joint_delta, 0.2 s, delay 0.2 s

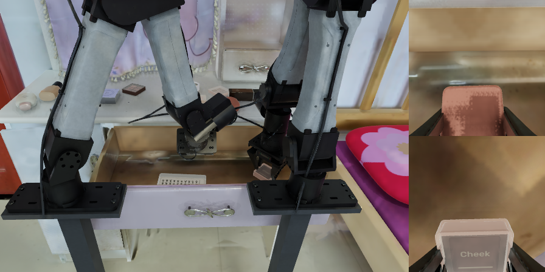R joints 6 96 21 -13 0 53, 177 -211 -86, 4 0 -100, -73 -69 -3, 50. L joints -60 117 41 12 -36 -52, 259 -24 -63, 69 -1 -72, -1 -100 1, 42. Camera -411 -3 413, 84 -5 -55, -5 -100 3

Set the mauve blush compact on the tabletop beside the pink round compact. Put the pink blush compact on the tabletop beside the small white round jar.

R488416677208502336490 L551239515246521563489
